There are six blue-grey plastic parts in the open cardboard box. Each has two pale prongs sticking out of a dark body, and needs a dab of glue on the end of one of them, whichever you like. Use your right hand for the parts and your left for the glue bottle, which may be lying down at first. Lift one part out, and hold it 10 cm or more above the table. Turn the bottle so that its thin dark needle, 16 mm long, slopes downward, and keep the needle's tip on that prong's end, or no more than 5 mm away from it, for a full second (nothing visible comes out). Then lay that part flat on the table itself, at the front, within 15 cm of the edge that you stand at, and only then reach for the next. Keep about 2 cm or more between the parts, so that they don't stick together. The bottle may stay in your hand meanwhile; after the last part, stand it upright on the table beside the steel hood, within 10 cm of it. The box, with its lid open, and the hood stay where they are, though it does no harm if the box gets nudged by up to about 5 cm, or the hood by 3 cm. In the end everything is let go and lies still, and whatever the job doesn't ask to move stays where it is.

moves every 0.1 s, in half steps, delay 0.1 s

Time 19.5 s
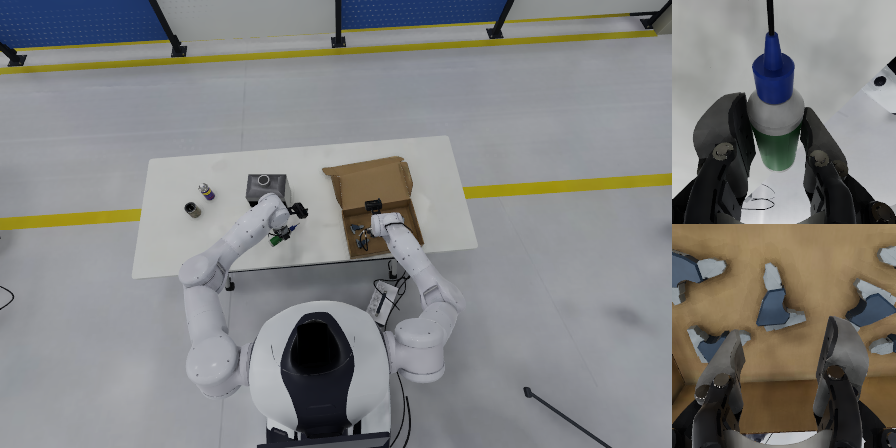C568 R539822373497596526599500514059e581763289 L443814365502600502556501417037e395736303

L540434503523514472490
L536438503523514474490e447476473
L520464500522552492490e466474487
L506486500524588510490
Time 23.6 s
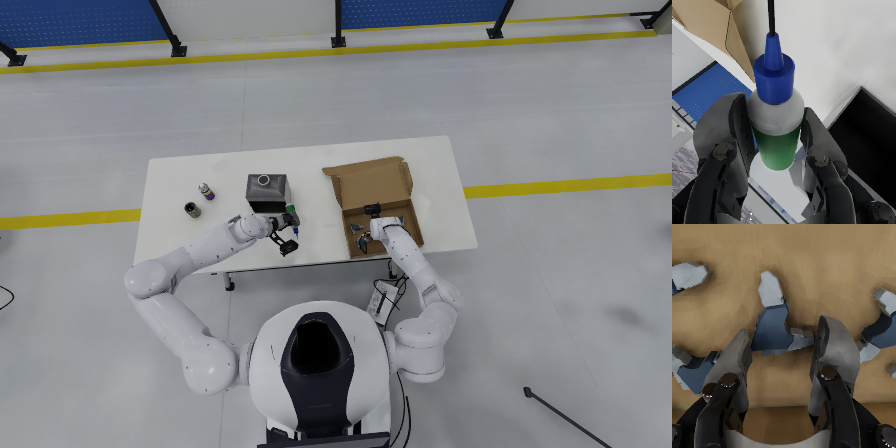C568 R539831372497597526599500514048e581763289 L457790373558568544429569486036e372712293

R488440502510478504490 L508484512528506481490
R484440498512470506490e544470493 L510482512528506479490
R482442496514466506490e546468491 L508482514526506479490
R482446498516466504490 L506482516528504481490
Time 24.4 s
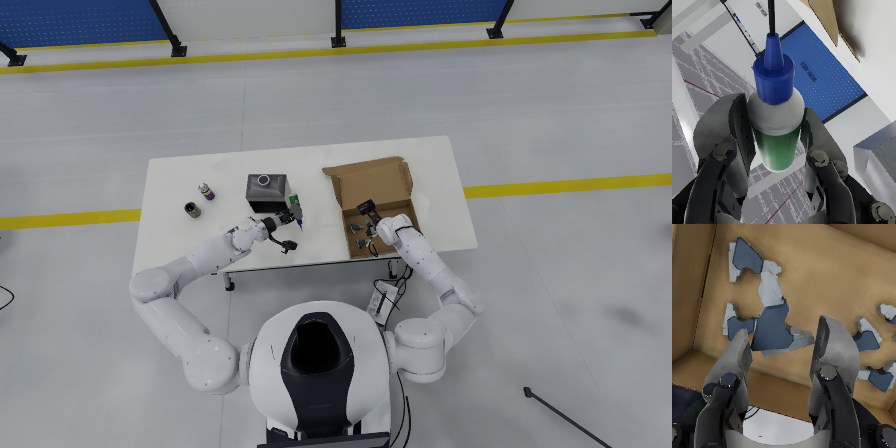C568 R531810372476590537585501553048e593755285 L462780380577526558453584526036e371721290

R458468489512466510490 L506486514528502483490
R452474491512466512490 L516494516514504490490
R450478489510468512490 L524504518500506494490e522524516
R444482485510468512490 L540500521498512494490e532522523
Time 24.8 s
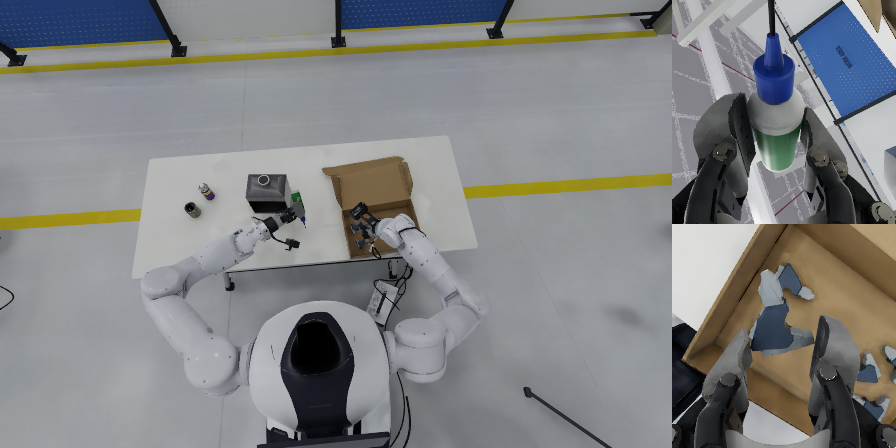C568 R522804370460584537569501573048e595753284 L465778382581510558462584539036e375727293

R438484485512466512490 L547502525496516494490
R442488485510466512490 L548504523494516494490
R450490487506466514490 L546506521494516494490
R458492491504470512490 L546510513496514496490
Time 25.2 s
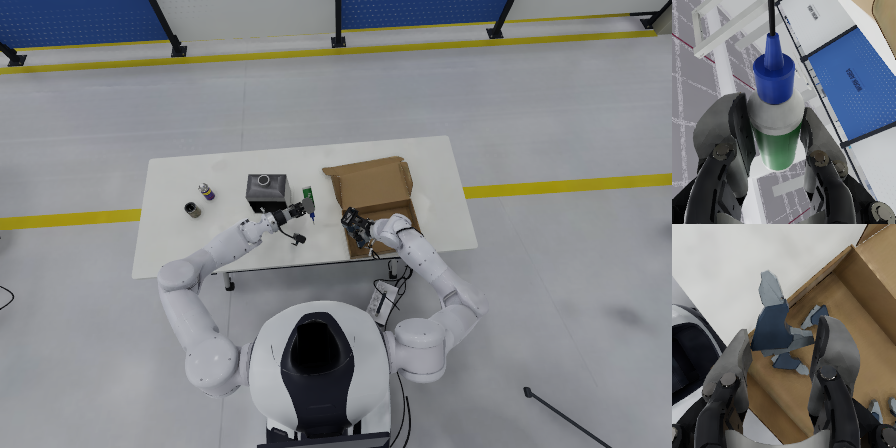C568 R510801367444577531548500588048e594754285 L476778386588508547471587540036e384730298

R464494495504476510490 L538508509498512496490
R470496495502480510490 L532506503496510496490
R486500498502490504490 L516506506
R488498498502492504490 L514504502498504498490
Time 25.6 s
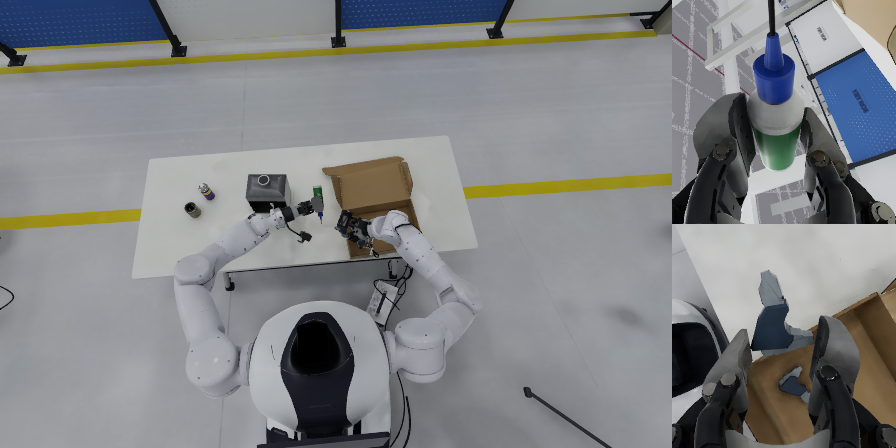C568 R503800366434572522533501594048e592755287 L484779387592506539477588540036e392734303

R482496496502488504490 L514504498e512518500
R482498496500490504490 L516504498498504498490e512520498
R486498498500492504490 L514502498
R486498498502492504490 L514502500498504498490
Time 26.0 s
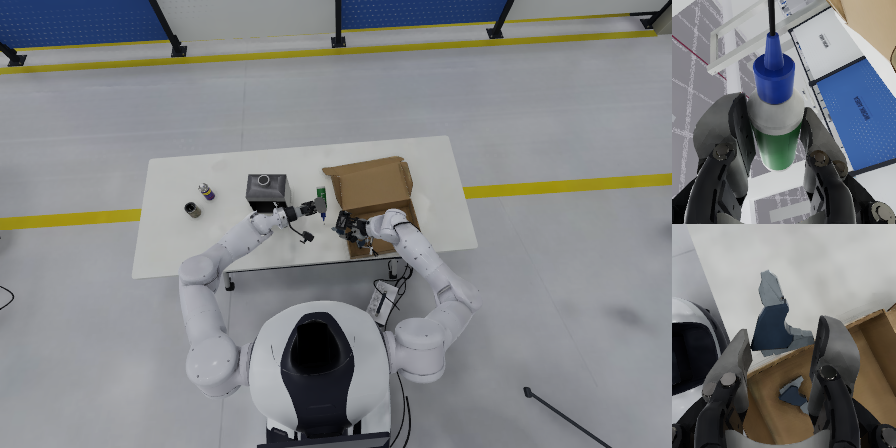C568 R500799365431570518526501597048e590755289 L487780386593506536479589540036e394736303

R486498498502492504490 L514504500
R486498496502490504490 L512504500498504498490
R492500498500494502490 L508502500
hold
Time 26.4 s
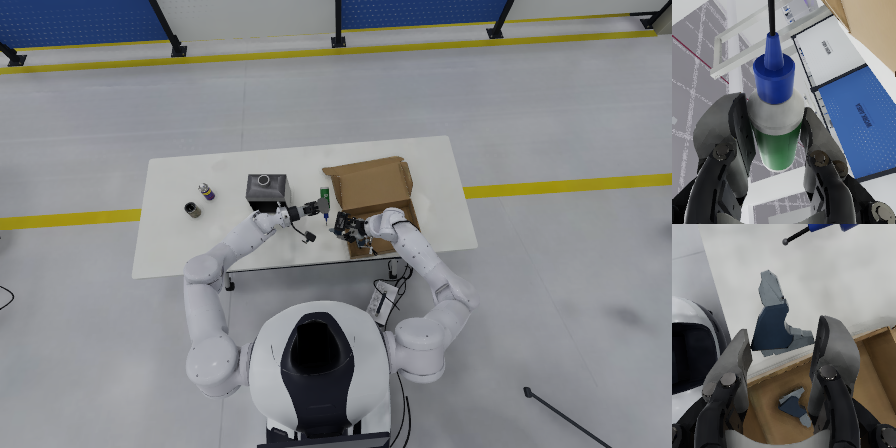C568 R497799364428568515520501598048e589756290 L489781386594506532481590540036e397737304

hold
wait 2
L502502492
L502506488
L502508484
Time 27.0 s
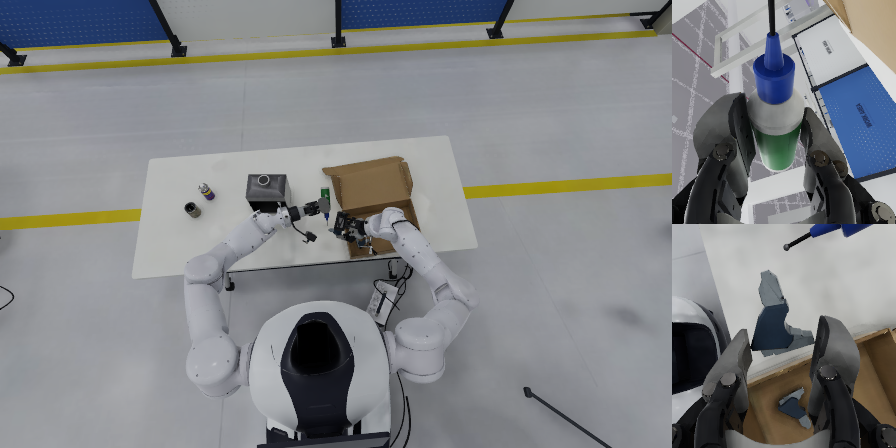C568 R497799364428568514520501598048e589756290 L490781385594505533482590540036e397737304

L502510484
L502508486
L502508488
L502508494
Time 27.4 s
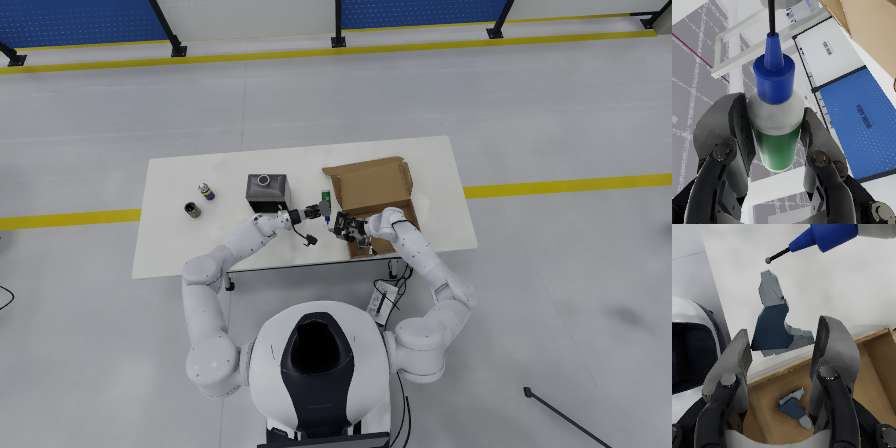C568 R497799364428568514520501598048e589756290 L491782383594505532482590540036e396738303

L504508496e500514494
L502506498e500514494
hold
hold
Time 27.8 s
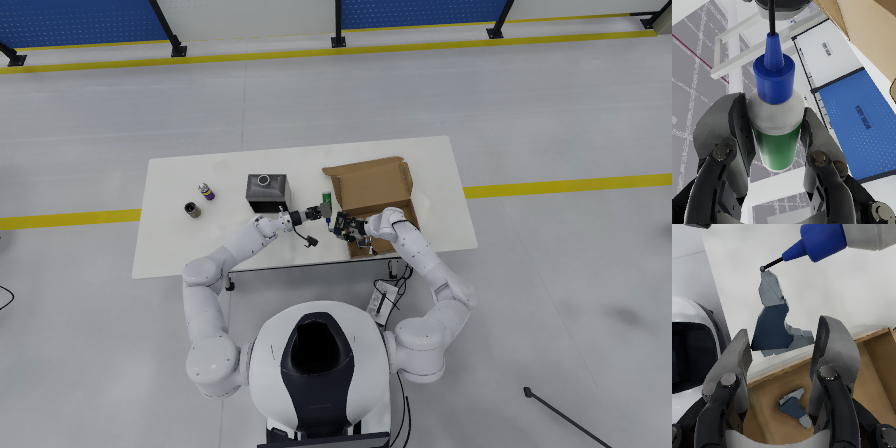C568 R497799364428568514520501598048e589756290 L491783382594505532482590540036e396739302

hold
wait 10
R496506504500508496490 L496494512
R492512506498518494490 L492488522
R488518502496524490490 L466484515
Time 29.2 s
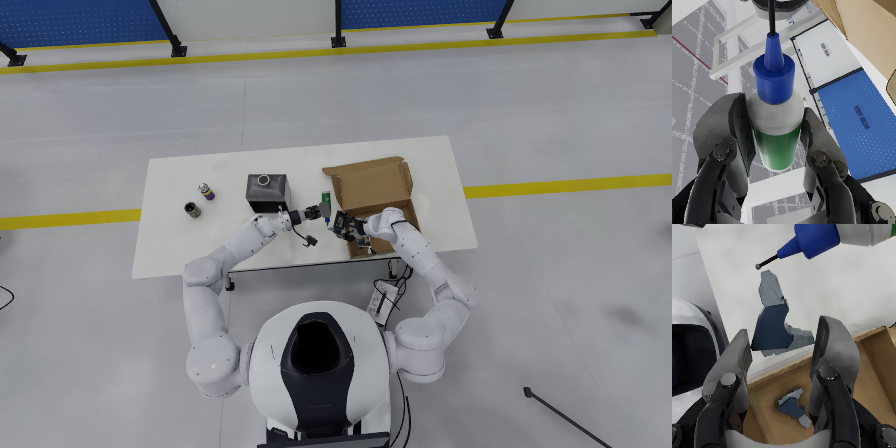C568 R497799365429569517524501597048e588756290 L490783383594506532481590539036e395739302

R488522500496526488490 L442488501
R488514498498518492490 L444494499
R488516498496520492490 L450494493
R488522504496526488490 L444490485e461506473
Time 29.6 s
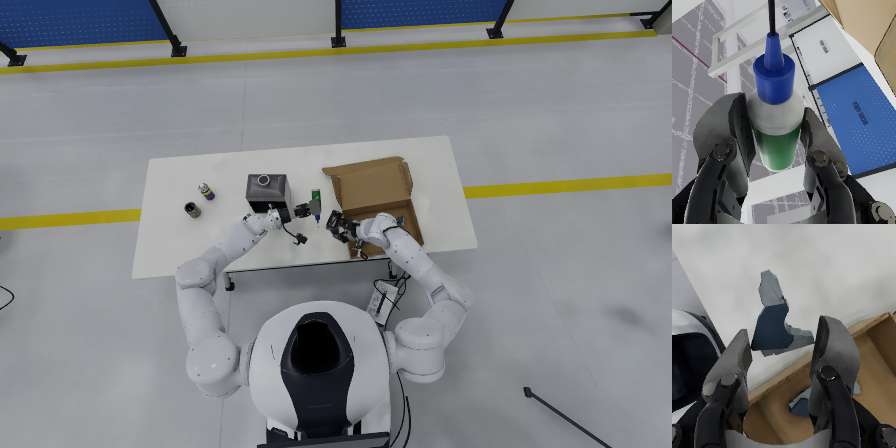C568 R495802366438574527541501591048e586759289 L480781384594506533481590539036e391738300

R484518500496520492490 L446494491e467508473
R486520500494520492490 L446494491
R490526504494526490490 L442494485
R488522500494520492490 L446498491
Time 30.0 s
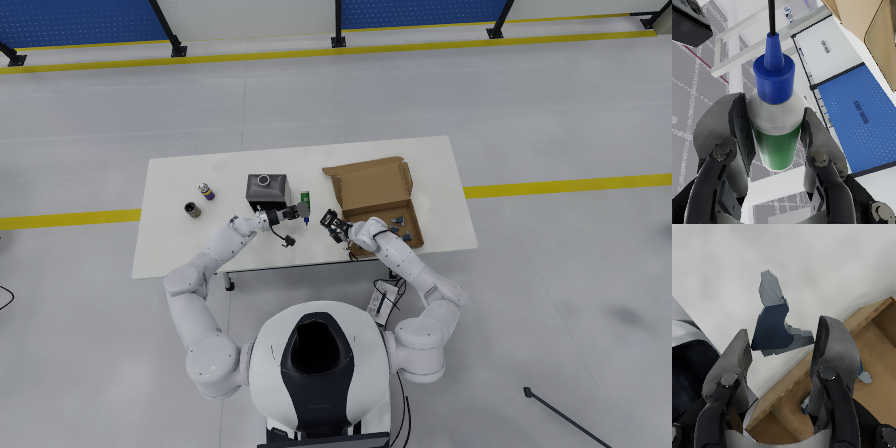C568 R492806368449579535556500583048e581762290 L468780381595506532481590540036e384738296

R494528500492522492490 L478498496
R498534504490530490490 L500496498
R496534500486532492490 L504496500e500514492
R498530498486534492490 L504496500e500516492
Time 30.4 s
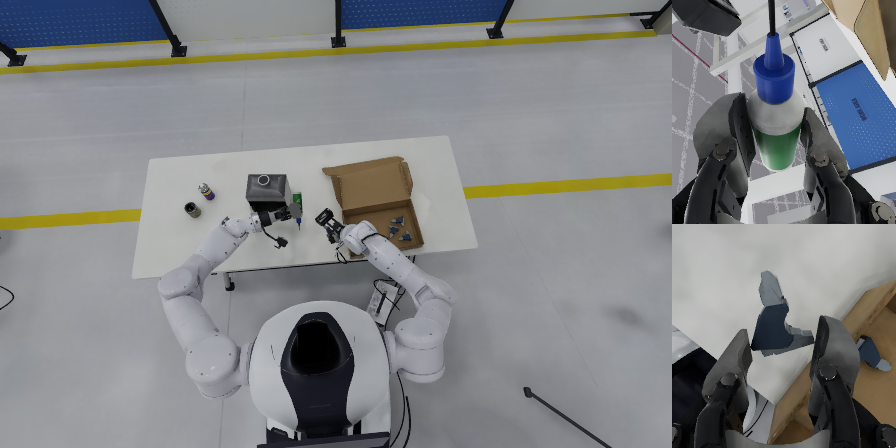C568 R491811368460583538571501571048e574765292 L463781380594506533481590540036e382738293

R504528500486534492490 L502496500
R502528498486534492490
R504532502486534492490
R500534500486534492490
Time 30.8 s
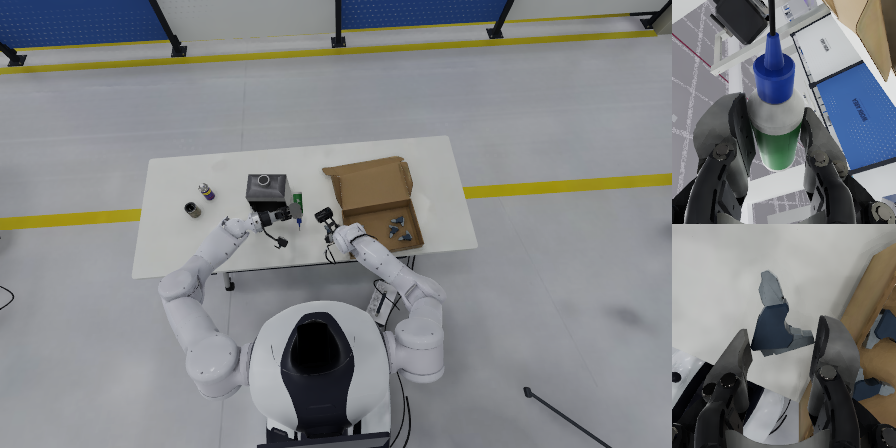C568 R491817368474589538586504550048e567767293 L463780380594505533481590540036e382739293

R504534500486534492490
R504534498486532492490
R506534500486534492490e466492521
R504534500486534492490e466490523 Le502514492
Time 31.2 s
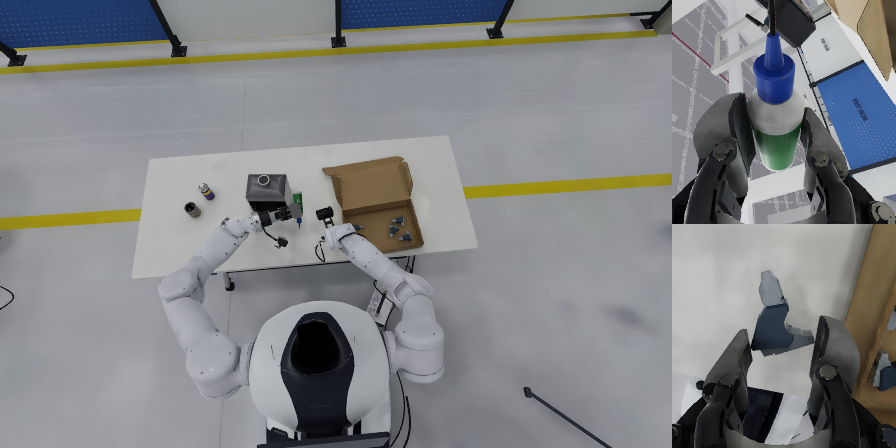C568 R491823367487593533596503527048e558768296 L463780380594505533481590540036e382740292

R504520502492520494490 Le502514492
R504518500494512496490
R506520500494514496490
R504522500494514496490
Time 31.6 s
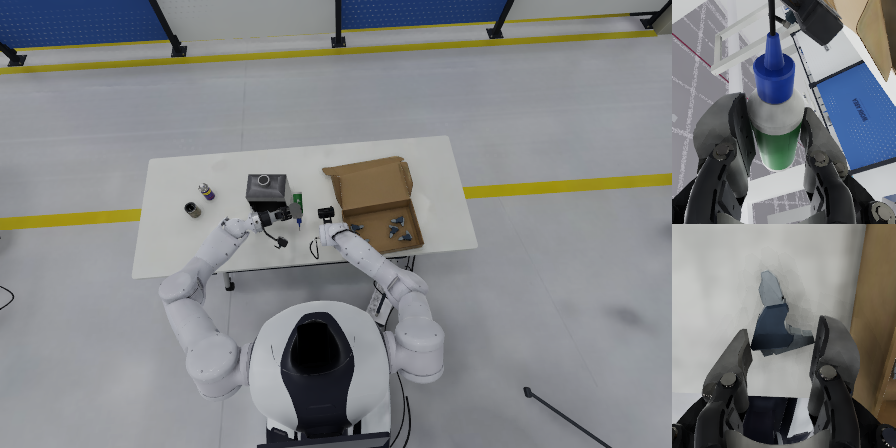C568 R491827367495596529599502513048e553766298 L463780380594505532481590540036e382741292

R504518500496512496490
R506512500498508498490
R504512500
R504516500
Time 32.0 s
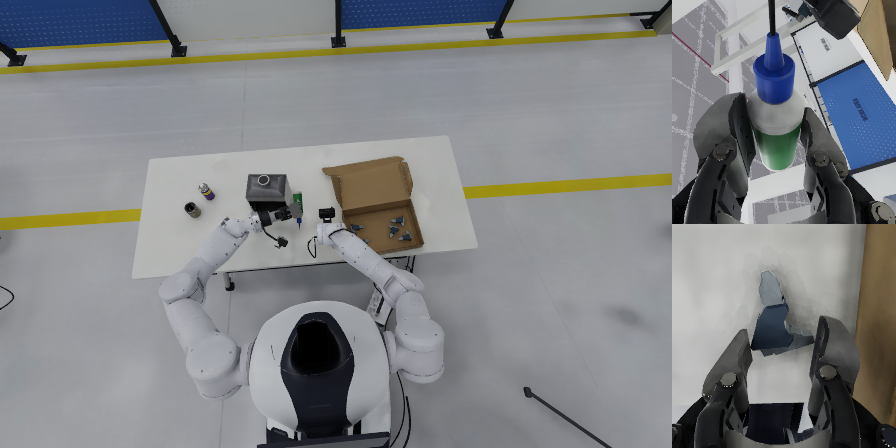C568 R491830367498596527600500507048e551767299 L463780380594505533481590540036e382741291

R504518498 Le502512494
R504512498498500500514 Le502512494
R502506498498500500511
R502504498498502500508
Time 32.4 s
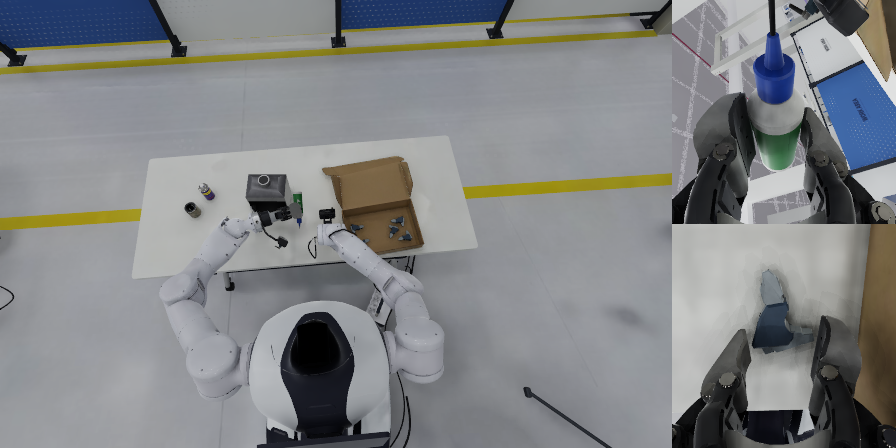C568 R491832367498596527600500507054e550767298 L464780380594505532481590540036e382742291

hold
R504502500
hold
hold
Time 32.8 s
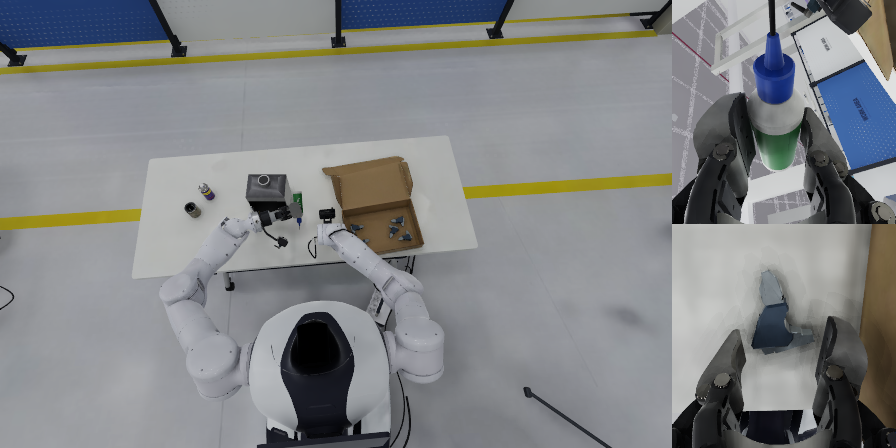C568 R491832367498596527600500506058e550767298 L463780380594505533481590540036e382742291

hold
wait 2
R500484500
R500468500
R498448504502488500512
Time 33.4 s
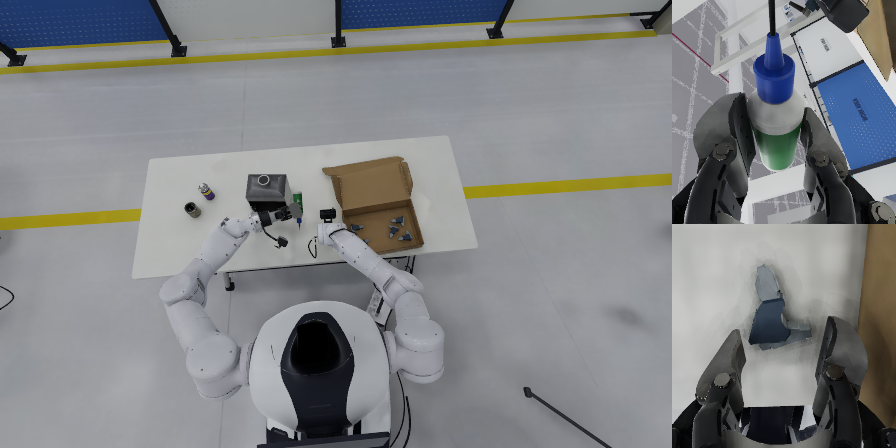C568 R492831367498597525600501505058e551766299 L463780380594505533481590540036e382743291

R496442502500480498512
R496444504500470498508
R496448504498462500500
R508454506498462500500
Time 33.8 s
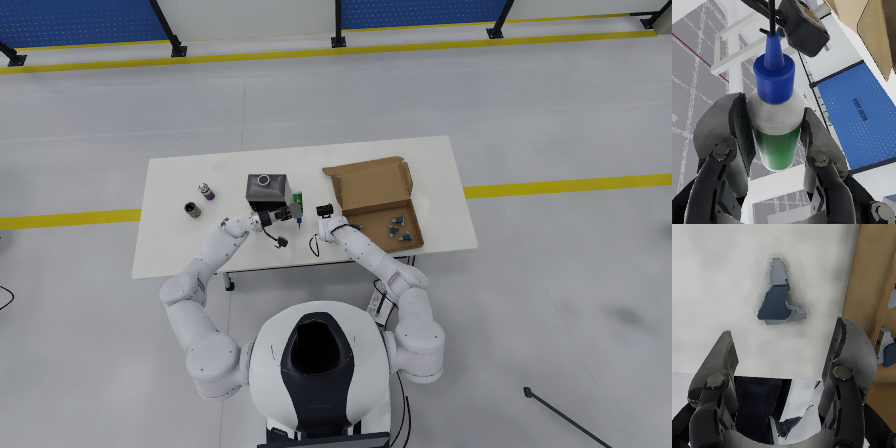C568 R491821367495597523598500522070e555762303 L463780380594505533481590540036e382743291

R514456510498462498500e539460531
R520466512500462496500e543454531
R528474517506462492500
R530484511504462492500
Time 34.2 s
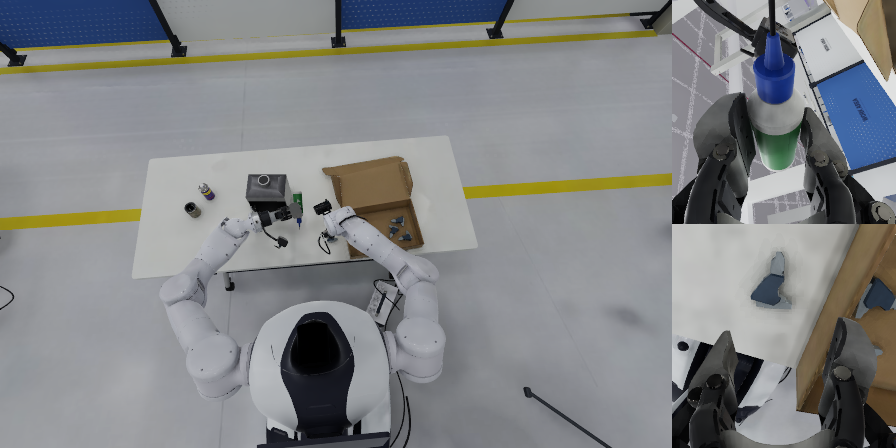C568 R495813368490598519588500547070e562756307 L463780380594505533481590540036e382743291

R532488509504462492500
R538492513504462492500e544458515
R540496513504462492500e546452515
R550496519508462490500
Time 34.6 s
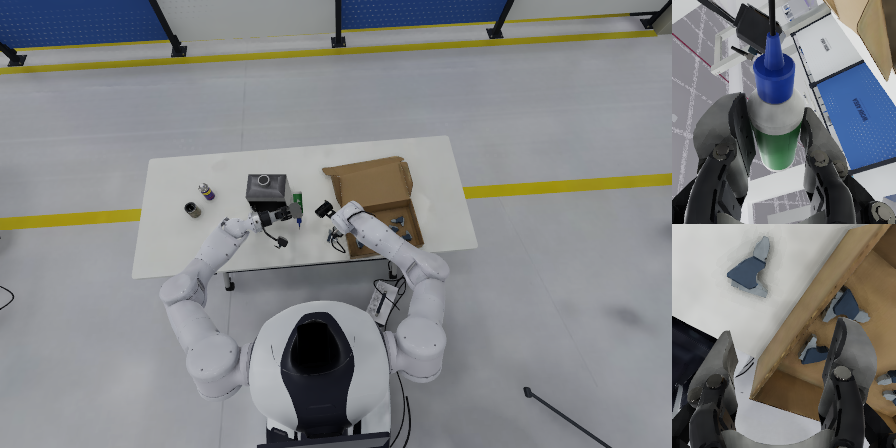C568 R502812370490598518572495570070e569750309 L463780380594505533481590540036e382743291

R546498513506460492500
R546498513504462492500
R544498513504464492500e532462505
R544498513504462492500e532458505
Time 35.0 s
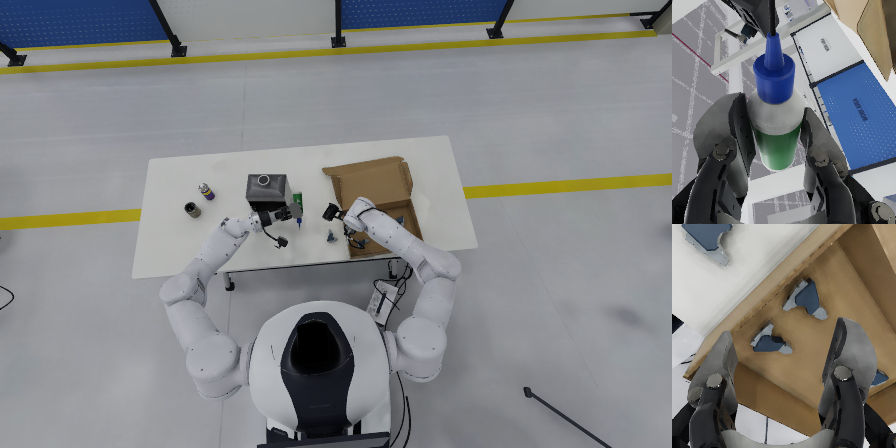C568 R511811373490598518549489586070e576745309 L463780380594505533481590540036e382743291

R550498515504462490500
R546500515504462492500
R546500515504462492500
R546500513504464492500
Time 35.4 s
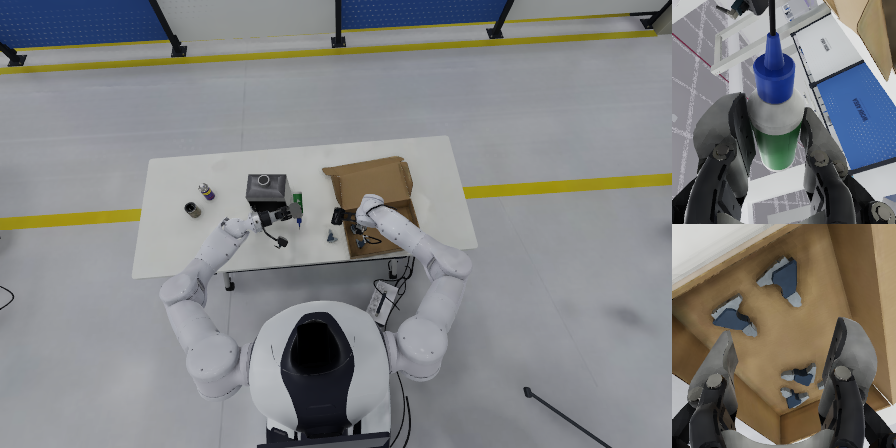C568 R520811376490598518522484596070e582739309 L463780380594505533481590540036e382743291

R544500515504464492500
R546500513502464490500e518474500
R546500513502464492500e516472500
R550500515502462492500
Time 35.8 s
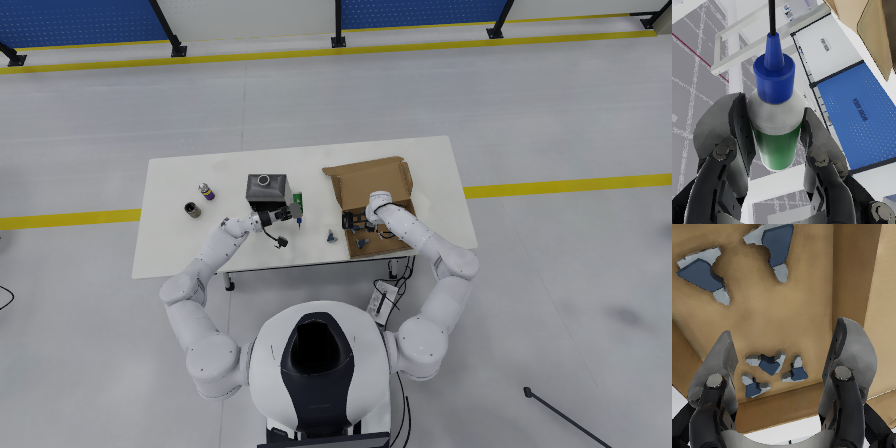C568 R529811379491598518495482598070e586734309 L463780380594505533481590540036e382743291

R552502513500464492500
R550502513498464492500
R550502513498464494500e503404526
R562502515500462488500
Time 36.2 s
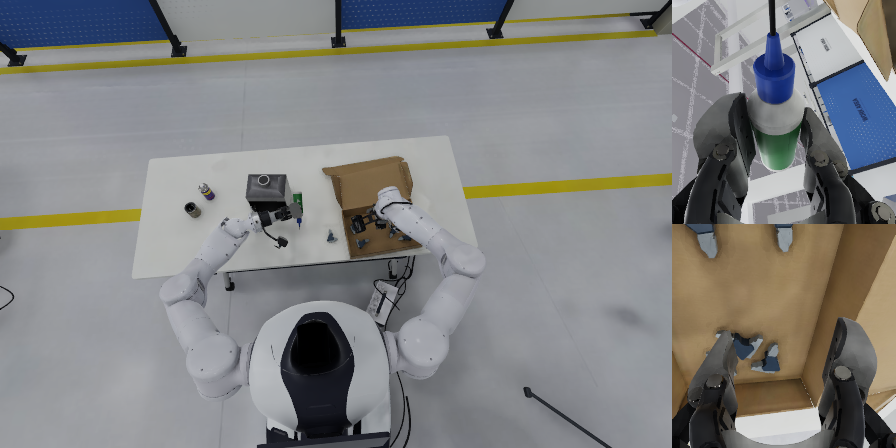C568 R537811382488598515467482593070e588728309 L463780380594505533481590540036e382743291

R566506515500464488500
R552510509498464490500
R550510509498464490500e480462516
R544512511498464492500e472460521
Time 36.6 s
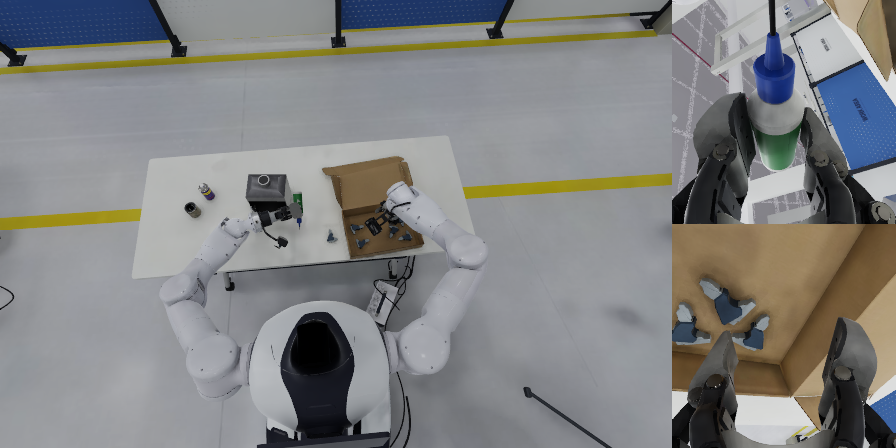C568 R547812385491599512442484580070e587716312 L463780380594505533481590540036e382743291

R552514513498464488500
R552520511498464486500
R546522509498466486500
R540524507498468488500
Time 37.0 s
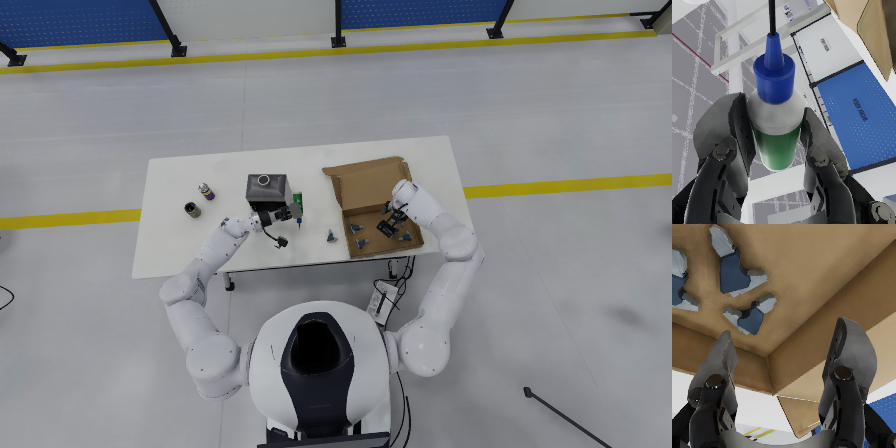C568 R555815387494599509421490561070e581712316 L463780380594505533481590540036e382743291

R534522507498472488500
R528522503498478490500
R516514500498490494500
R514512500498492496500
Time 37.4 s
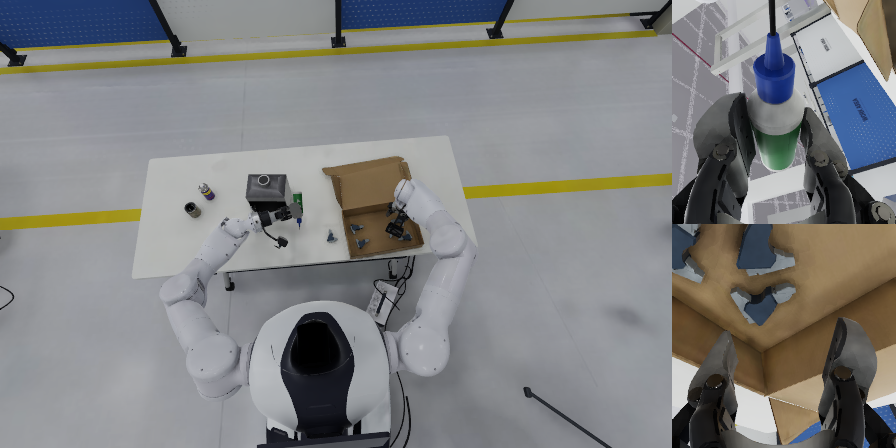C568 R560819389499600508411495546070e577713318 L463780380594505533481590540036e382743291

R512512500500488496500
R516514500500488494500
R514514500498488494500
R512512500498488494500
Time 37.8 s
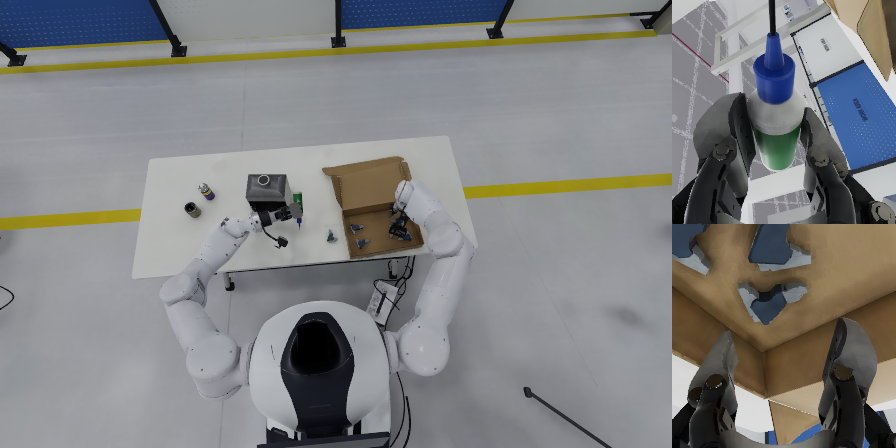C568 R562821390501600508408498539070e576714319 L463780380594505533481590540036e382743291

R514512500498488496500
R510508498498494498500
R508506498
R502502498
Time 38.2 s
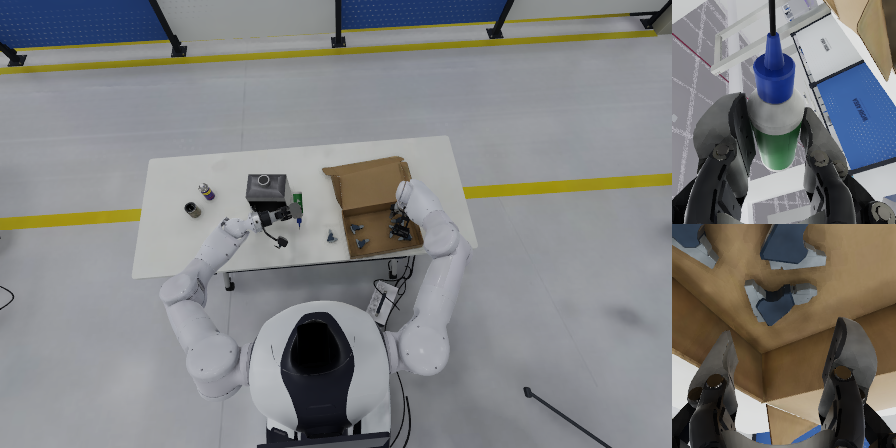C568 R564822390502600507406499533070e574715320 L463780380594505533481590540036e382743291

R502502498
hold
R502502496
R502502496
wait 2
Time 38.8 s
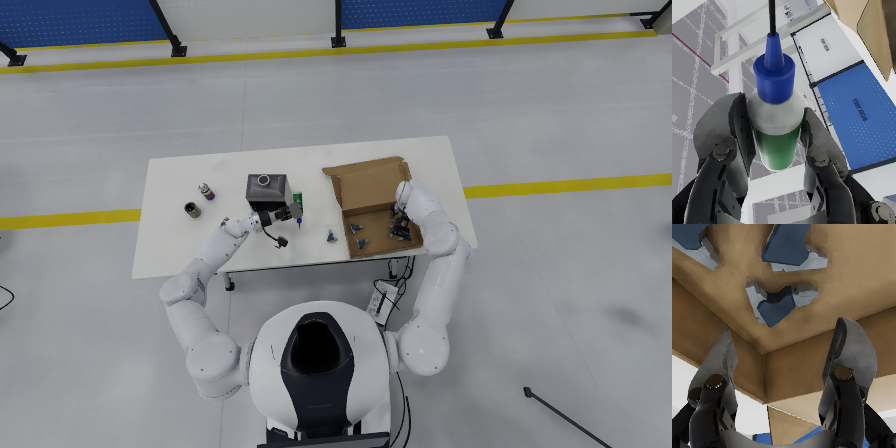C568 R564823390502600507406500533070e574716320 L463780380594505533481590540036e382743291

hold
R500526502
R500552506
R496550502
R498534500
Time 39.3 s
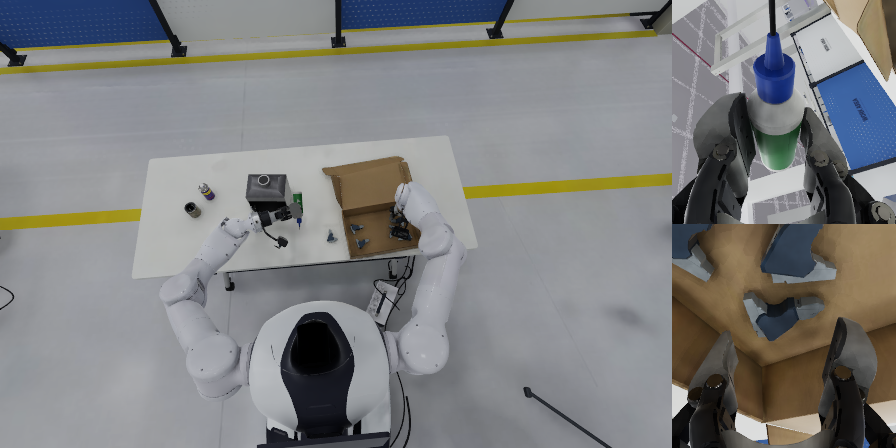C568 R564829390503600507406501533070e571720320 L463780380594505533481590540036e382743291

R498520502
R496514502
R496506502502500500475
R496500502502500500475
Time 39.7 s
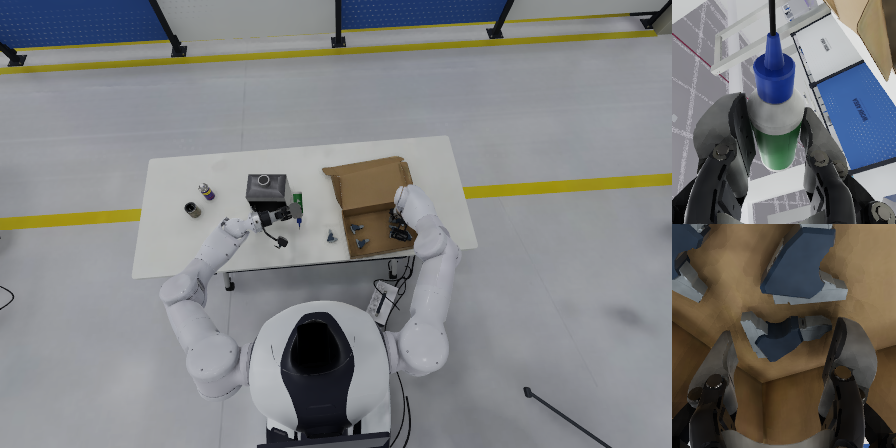C568 R565833390503600507406501533066e569724320 L463780380594505533481590540036e382743291

R494498502500500502485
R494498502500500502486
R494500502500500502486
R496500500500500500486
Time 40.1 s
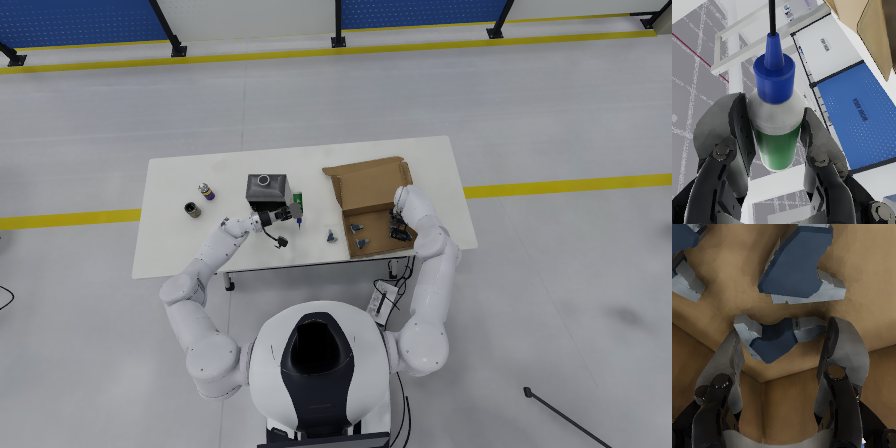C568 R565833390503600507406501533060e569724320 L463780380594505533481590540036e382743291

R498484500
R498466500
R492446500496508506490
R484438494492516514490 Le502512494
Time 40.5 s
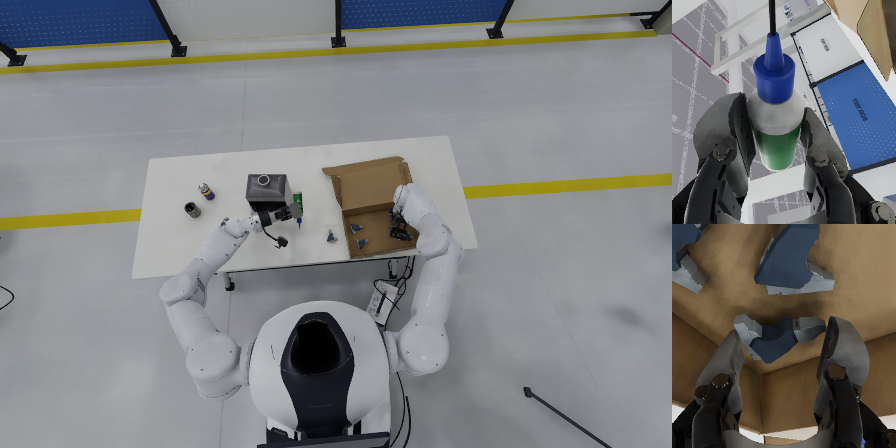C568 R563829390502600506406500534060e571720320 L464780380594505533481590540036e382743291

R474434493490524518490 Le502512494
R470434493490528520490
R462440491490526522490
R460444487488526522490
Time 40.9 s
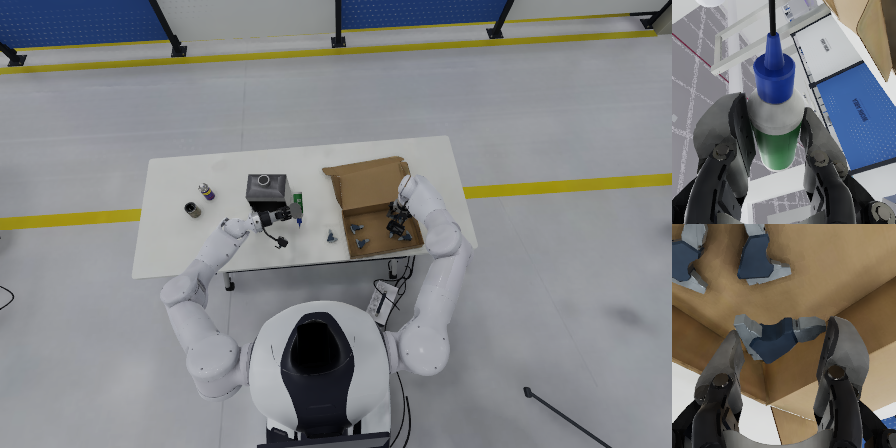C568 R558816388490599499414491551060e575714319 L464780380594505532481590540036e382744290

R454452483488526520490
R448458483488528520490
R444468481486528520490 L508500496502494500490
R444474481486528518490 L516496492502488500490
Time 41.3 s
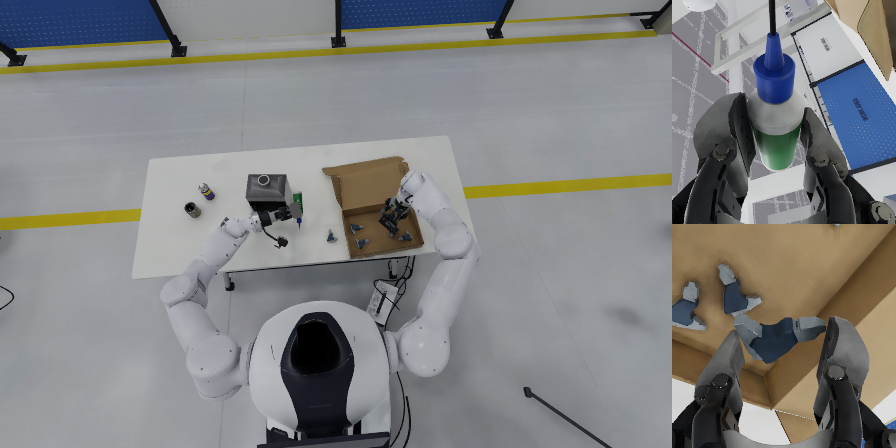C568 R548808384474596494428485568060e579711317 L464780381594505534481590540036e382744289

R438480477486528516490 L524492482502482500490
R433484471484526518490 L530492477504478502490
R429486469484526518490 L537494473504478502490
R431488471484526516490 L537494475504478500490
